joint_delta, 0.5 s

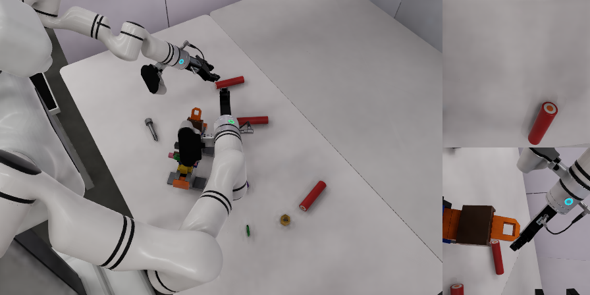R joints 38 96 -127 -67 -49 -24 4, 459 32 206, 45 82 -36, 17 31 93, 28. L joints -38 -97 131 67 169 43 -59, 539 233 86, 71 2 -71, 6 99 9, 38. Camera 115 -540 935, 29 50 -82, 86 -51 0

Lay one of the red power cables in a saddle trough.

R500500500500500500500499 L503480510450524454459499
